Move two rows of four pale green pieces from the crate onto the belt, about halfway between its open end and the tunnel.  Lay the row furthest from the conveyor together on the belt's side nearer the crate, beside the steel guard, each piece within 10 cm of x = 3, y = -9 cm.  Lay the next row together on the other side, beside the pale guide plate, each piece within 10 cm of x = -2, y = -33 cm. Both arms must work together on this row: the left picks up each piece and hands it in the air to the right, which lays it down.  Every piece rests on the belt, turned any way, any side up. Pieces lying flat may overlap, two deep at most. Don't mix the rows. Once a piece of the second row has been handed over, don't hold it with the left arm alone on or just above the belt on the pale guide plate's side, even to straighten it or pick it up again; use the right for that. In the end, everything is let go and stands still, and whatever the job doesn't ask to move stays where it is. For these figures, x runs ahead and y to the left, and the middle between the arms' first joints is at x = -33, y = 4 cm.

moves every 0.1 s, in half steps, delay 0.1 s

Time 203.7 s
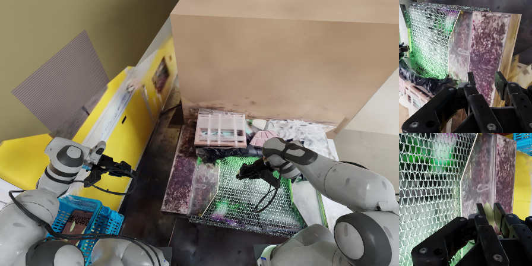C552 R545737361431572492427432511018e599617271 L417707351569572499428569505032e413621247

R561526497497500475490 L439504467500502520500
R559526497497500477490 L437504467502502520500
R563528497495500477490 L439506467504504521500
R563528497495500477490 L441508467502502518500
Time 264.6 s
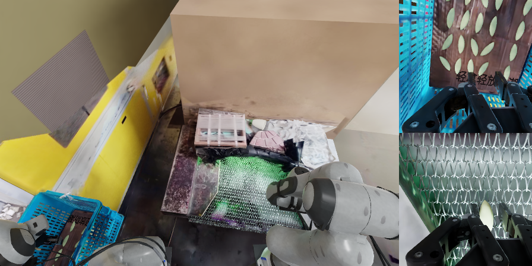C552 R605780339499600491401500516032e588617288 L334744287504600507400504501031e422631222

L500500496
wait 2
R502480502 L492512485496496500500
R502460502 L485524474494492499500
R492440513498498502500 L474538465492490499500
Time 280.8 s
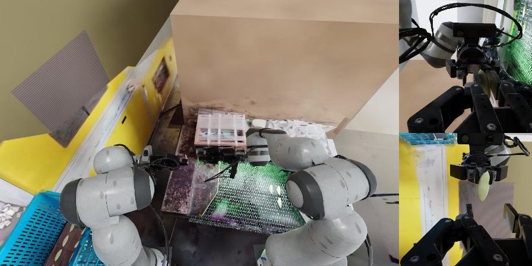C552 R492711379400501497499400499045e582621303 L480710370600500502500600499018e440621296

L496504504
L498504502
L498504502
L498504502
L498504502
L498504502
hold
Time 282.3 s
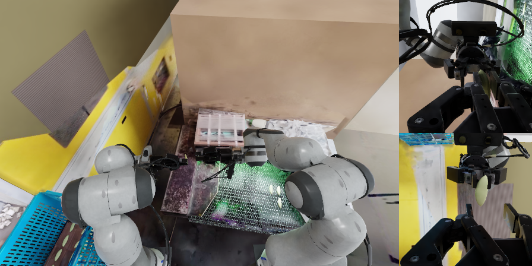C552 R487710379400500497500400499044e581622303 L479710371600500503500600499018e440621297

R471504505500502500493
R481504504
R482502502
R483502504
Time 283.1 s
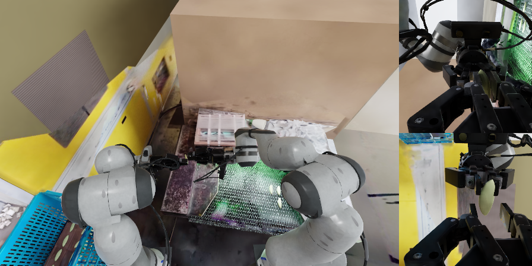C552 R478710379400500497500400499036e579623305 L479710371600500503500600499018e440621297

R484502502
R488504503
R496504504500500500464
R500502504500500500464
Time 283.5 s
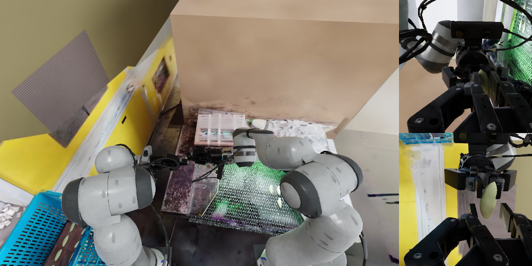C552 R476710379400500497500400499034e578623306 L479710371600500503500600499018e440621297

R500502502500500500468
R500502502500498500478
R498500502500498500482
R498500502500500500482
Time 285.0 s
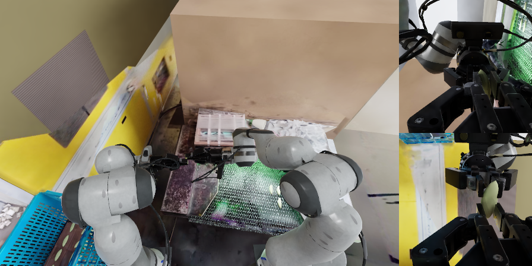C552 R476711379400500497500400499018e578623306 L479710371600500503500600500018e440621297

L500500500500500500514
L500498502500500500507
hold
hold
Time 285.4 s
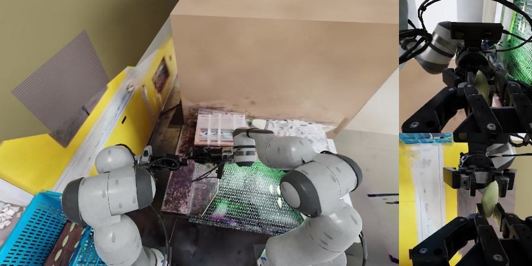C552 R476711379400500497500400499018e578623306 L479710371600501503499600499032e440621297

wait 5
R524504499501500492490 L480500498500500504540
R549508498500500486490 L460498495501500510540
R567508494500500480490 L439494491500500514540
R568512488499500478490 L433492488500500518535
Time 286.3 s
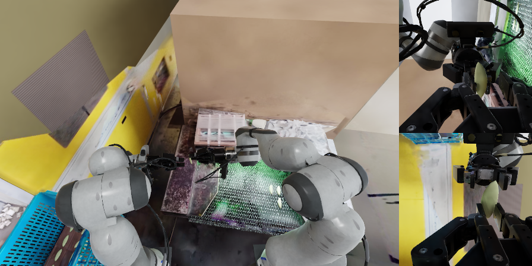C552 R483712379400507498493400499018e579622302 L474710371600506503494600500047e435620293

R564516487499500478490 L435496486500500518526e356496409
R564520485499500478490 L433492484500502520517
R565526481497500475490 L433498474499504526508
R561528479497502475490 L444496479499504528500e462508427
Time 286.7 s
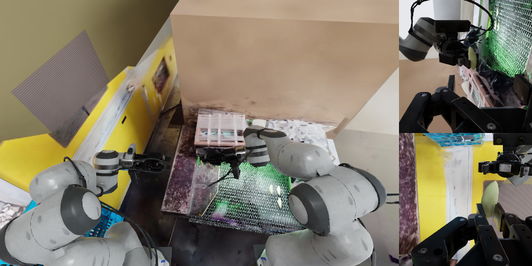C552 R496717377403524498476403500018e580618293 L459709368598520502480598500078e411619276

R559526481497502475490 L442492477501502526500
R561528481497502475490 L437494473499502526500
R560528483497500475490 L440496475499504526500
R563528481497500475490 L442496477499504526500
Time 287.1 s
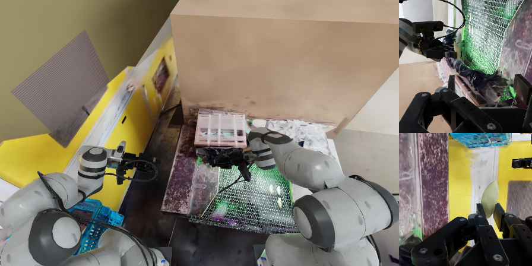C552 R509723373409541498459409503018e580617284 L446708364592539501461592500078e405621262

R563528481497502473490 L438496475499504526500
R563528481497502475490 L439494473499502524500
R561526479497502475490 L437496469499502524500
R561528481497502475490 L439500469501504524500
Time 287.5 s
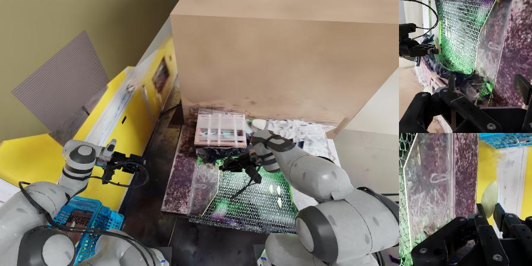C552 R522729369418557498443418506018e580616277 L433707359583556500444583501078e405622253

R561528481497502475490 L437500469501504524500
R561528481497500475490 L437502467499504524500
R564530483497500473490 L438504465499504524500
R562528483497502473490 L440502465499504522500
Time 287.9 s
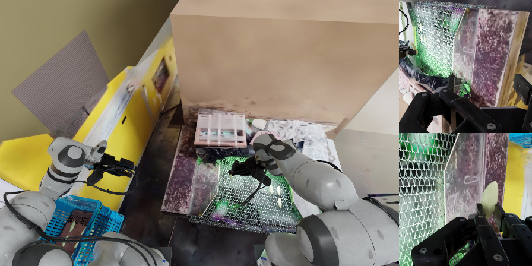C552 R535735366430571498429430508018e579616272 L419707353572570499430572504078e407623246

R561528481497502473490 L438504463502504520500
R563528479497502475490 L438506463502504520500
R563530481495502475490 L440508463502504520500
R563530481495502475490 L442508461500504520500
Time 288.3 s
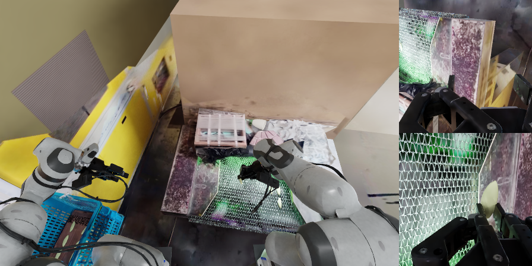C552 R548741362444583497418444511018e577616268 L406708347559580499420559507078e409625240

R562528483497500473490 L440508461502502520500
R563528481497502473490 L440510461502504520500
R563528481497502473490 L442512459502504518500
R563528481497502473490 L444514461502504518500
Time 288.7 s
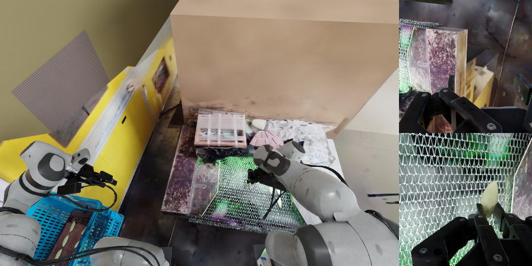C552 R561748359460592495409461513018e576616266 L392709339547588499412547509078e412626234

R565528481497502473490 L442514461504504519500
R565528481497500473490 L442514459502504518500
R562530483497502475490 L442514459502502518500
R562530483497502475490 L442514461502504518500
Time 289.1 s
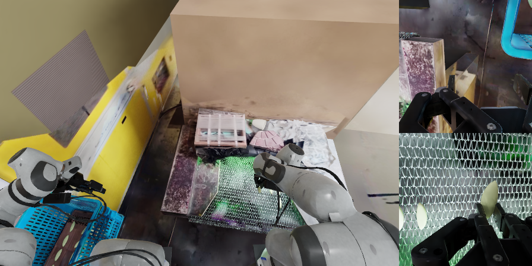C552 R574753355478597494403479514018e574617266 L379712331534594501407534512078e415628229

R558538483497502477490 L444514459502504516500
R554544484496502479490 L444516459502504516500
R552548486498500482490 L442516461504504517500
R546552489499500488490 L446520460502504516500
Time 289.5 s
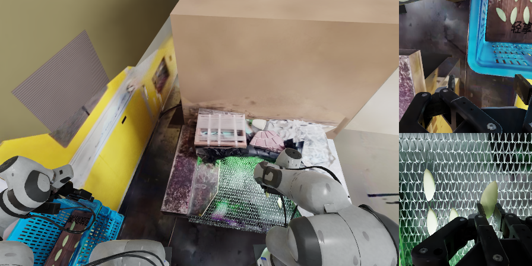C552 R586761352493599492401494516018e574616271 L367714324521598502403521515078e419630224

R535554490499500492490 L447524458502504514500
R531556494 L448526460503504512500
R523544497 L451532458501502510500
R515534496 L455538455501502508500
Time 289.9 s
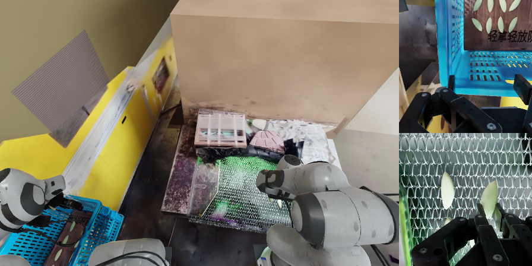C552 R593772350497600491401499516018e580616283 L355718316511599504402510517078e422632221

R510526497 L459540457501504508500
R506520499 L461544455501504506500
R502516500 L465546456
R500510500 L467548456500504502500
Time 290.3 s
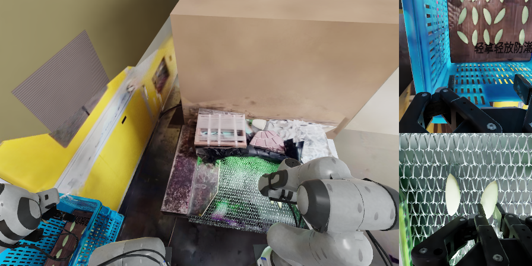C552 R595777349498600491401499516018e585617290 L346726307506600506402505519078e423633219

R500508500 L467550458
R502506500 L469552456
R502504500 L469552456498502502500
R502502500500500498514 L469550458498504502500
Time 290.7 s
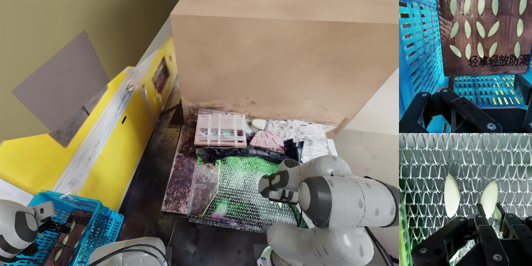C552 R595779349498600491401499516018e587618292 L339736298504600506402503520078e422633220

R500502500500500498513 L471552458
R500502500500500498513 L469552458500504500500
R500500498500500500506 L465550456
L465550456498504502500
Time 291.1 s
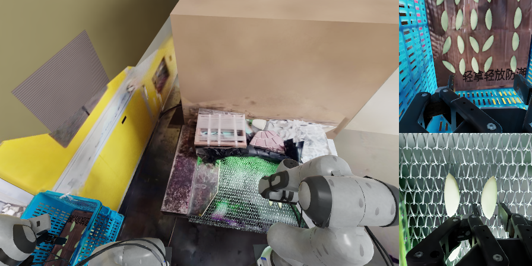C552 R595779349499600491401500516031e587618292 L332746289504600506402502522078e418632221

L465550458
R500484500 L466548460496504502500
R502466500 L465548458496506500500
R500454498 L463548455e460518495
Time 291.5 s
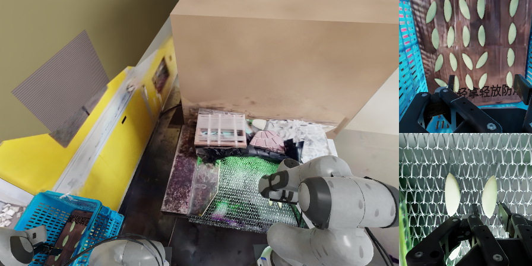C552 R595777350498600492401500516032e585618290 L325756281502600504403501524078e412633223

R504446502 L461548457496504502500e459522491
R509440509 L461548457496506502500
R515432514 L463546457496506502500
R516434516 L459544457496506502500
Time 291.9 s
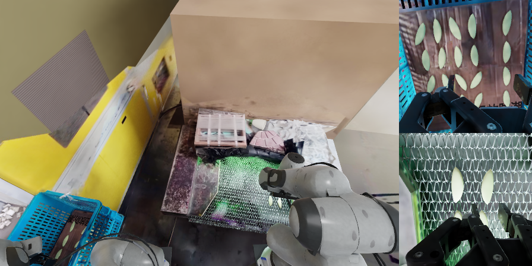C552 R597765351499600492401500516032e577616277 L317765272502600502404501528078e404638221

R520438520 L456544459494508501500
R524440523 L456546459494508501500
R526438523 L462550463494506501500
R524444519 L469550470494504501500
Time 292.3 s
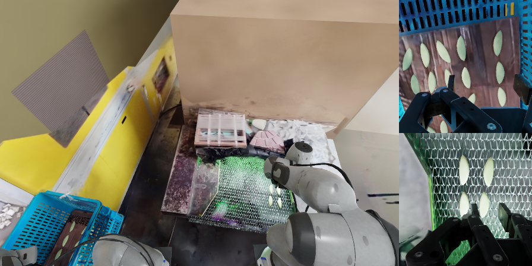C552 R601752356499600492401500516032e573617269 L309774264500600499405501532078e396644219

R518452516 L476546479496504502500
R515464512 L478536481
R509480505 L487518486
R504494498 L493518491
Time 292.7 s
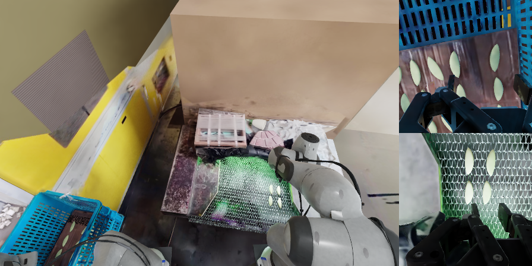C552 R604743360498600492401500516032e571617267 L304783260499600497406500534078e390650218

L498520496
L496524498
L496520498498502500500
L496514496
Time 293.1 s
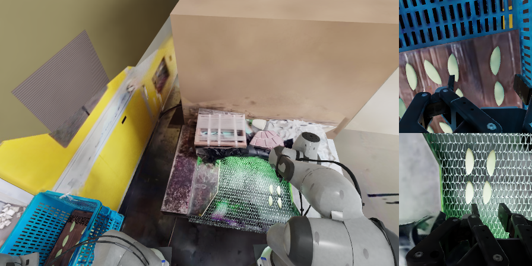C552 R604743359498600491401500516032e571617267 L304787260499600497406500534078e388653217

L496514496
L496516496
L496516496
L498510496
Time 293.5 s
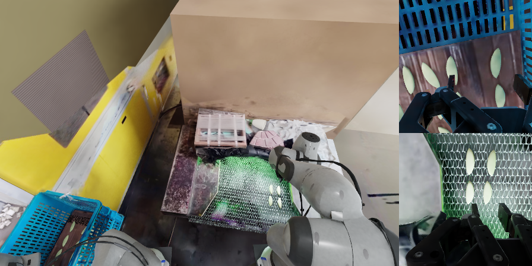C552 R604743359499600491401500516032e571617267 L303789260499600497406501535078e387654217

L499502494
L499500494
L499500494
L500500496
L500500496
L500500496
L501500494
L501500494
L500500496
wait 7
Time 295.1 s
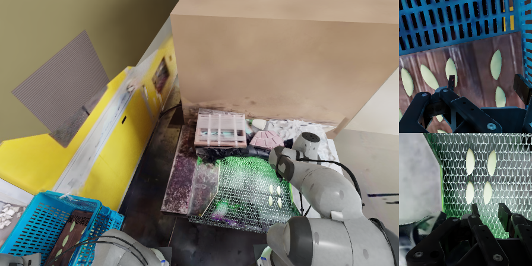C552 R604743359499600491401500516032e571617267 L303790260499600496406501535078e386655217

hold
L498514498498500502500
L496528500
L492544503498500502500
L488552503498500502500
L486554500496498502500
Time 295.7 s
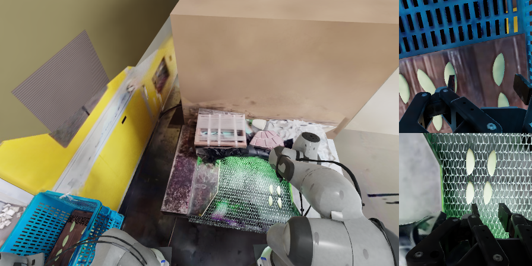C552 R604743359499600491401500516032e571617267 L302796259499600494406501535078e383658218

L488550501496498502500
L492528501
L494522501
L494522499500500502500
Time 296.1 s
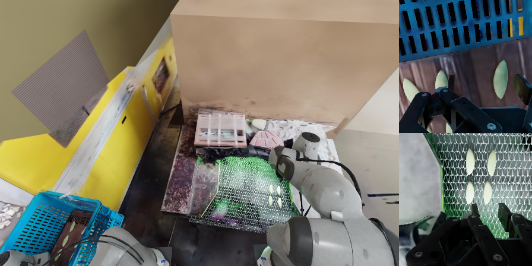C552 R604743359499600491401500516032e571617267 L301805259498600491406502534078e378664219

L496522502
L497520506
L498516500
L498516500
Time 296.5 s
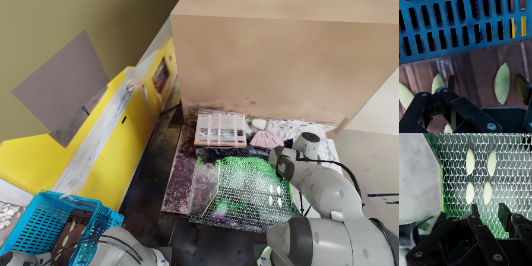C552 R604743359499600491401500516032e571617267 L300808259498600490406501534078e376667219

L498514504
L498510502
L500508502
L500510502
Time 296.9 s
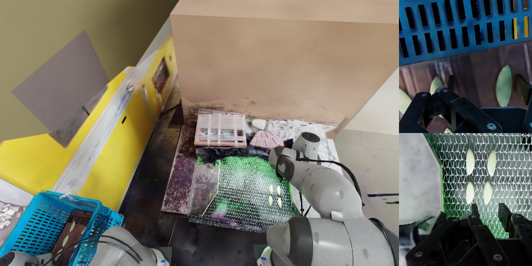C552 R604743359499600491401500516032e571617267 L300810259498600491406501534078e376668219

L500508502500500500495
L500506502500500500495
L500504502500500500490
L500504504502500500495
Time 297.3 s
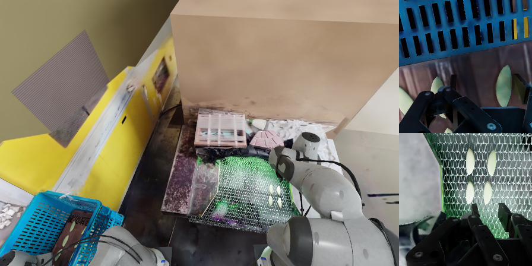C552 R604743359499600491401500516032e571617267 L300810259498599490406501534073e376668219

L500504504502500500489
L502504504502500500494
L502504504502500500486
L501502506504500500490
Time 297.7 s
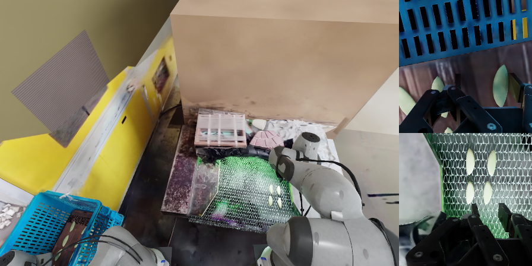C552 R604743359499600491401500516032e571617267 L300809259498599489406501535062e376667219

L501500506504500500483
L501498506504500500490
L501496506502500500475
L499494506504500500484
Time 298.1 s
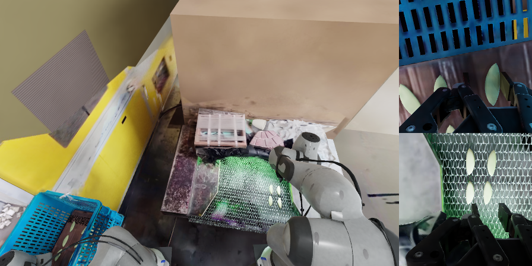C552 R604743359499600491401500516032e571617267 L301808259498599490406501534043e376666219

L502494504502500500460
L504498500502500500467
L502498502502500500475
L500498502502500500481
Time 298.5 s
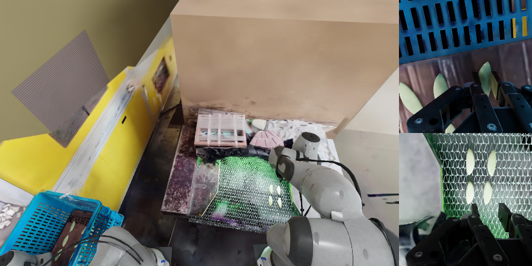C552 R604743359499600491401500516032e571617267 L301808259497599490406501534019e377666219

L500500500500500500481
L502500500500500500481
L502482500
L502466500
L512432501
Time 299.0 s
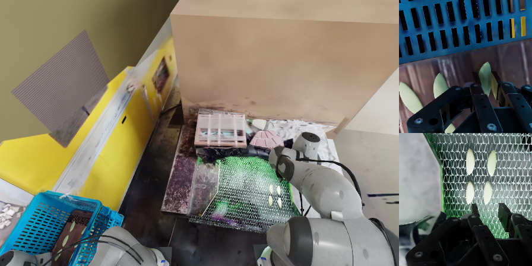C552 R604743359499600491401500516032e571617267 L301806259497599490406500534019e378664219

L522412505504500498490
L538398519506496497490
L551398530511494495490
L561404543511494495490
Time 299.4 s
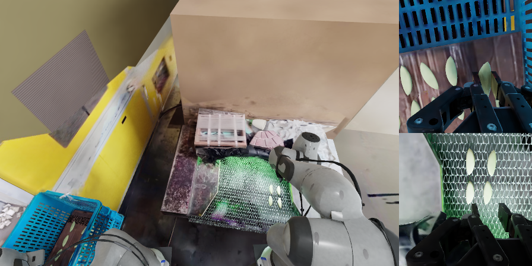C552 R604743359499600491401500516032e571617267 L305788262498600493405500532019e387652220

L561406543511494495490
L561408545511494495490e576448503
L561406547511494495490e579456499
L561408549509494495490
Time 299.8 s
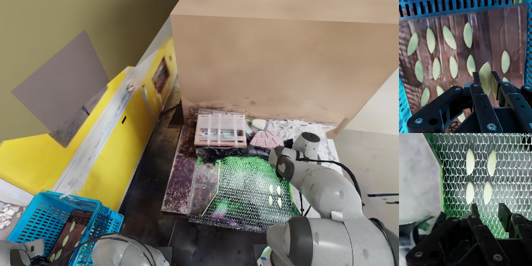C552 R604743359499600491401500516032e571617267 L317769272501600500404501527019e401639222

L560410551506494497490
L556416557502496496490
L554420557502496496490
L552424558502496498490
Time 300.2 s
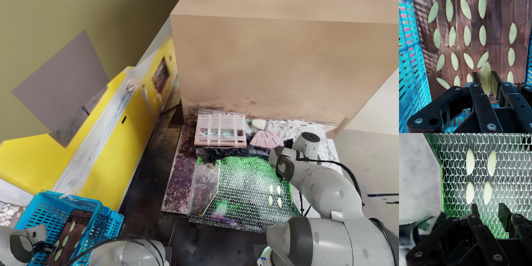C552 R604743359499600491401500516032e571617267 L328751284503600504403502524019e415633222

L552424558502496498490
L552426556500496498490
L549426560500496498490
L549428560
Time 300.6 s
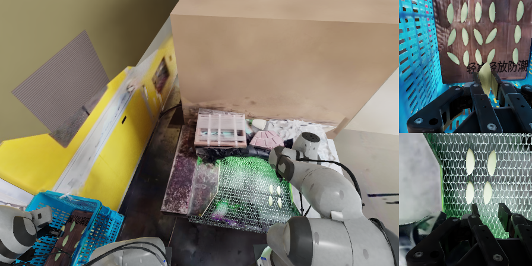C552 R604743359499600491401500516032e571617267 L338736296504600505402503521019e422633220

L551430560500496498490
L558434559
L564440560498498498490
L562458552
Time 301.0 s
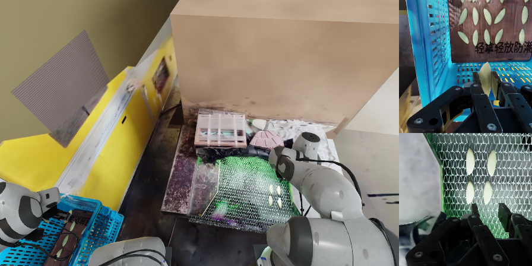C552 R604743359499600491401500516032e571617267 L350722310505600504402504519019e425633219

L558474541500498502490
L554480534
L561486531500498502490
L563492529
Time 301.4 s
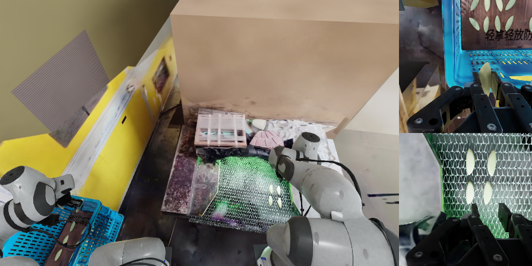C552 R604743359499600491401500516032e571617267 L362717319504600504402504518019e426633218

L565496532498500502490
L563498529
L563500527498498504490
L565502528
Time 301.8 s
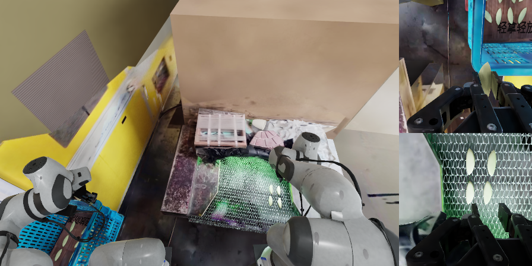C552 R604743359499600491401500516032e571617267 L375717325503600502402503517019e426634218

L565502530
L563504527500500502490
L563506525
L565508528498500502490
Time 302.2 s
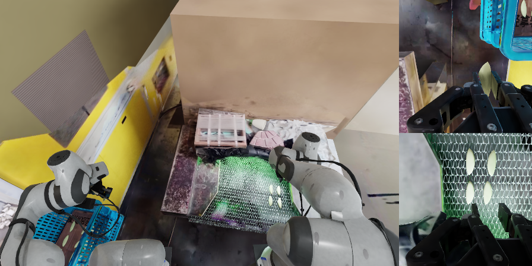C552 R604743359499600491401500516032e571617267 L388718331502600500401502517019e426633219

L563510527e500488516
L563510527498500502490
L563512525498498504490
L563512525
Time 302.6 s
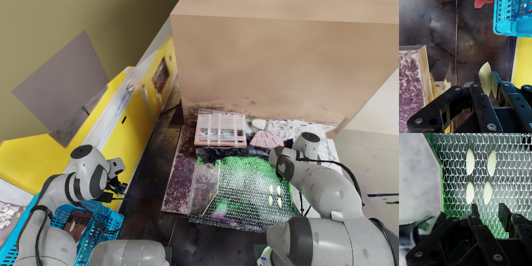C552 R604743359499600491401500516032e571617267 L402720336501600498401501517019e425631222

L563514525498500502490
L562516525
L563516527498500502490
L563516525498500500490
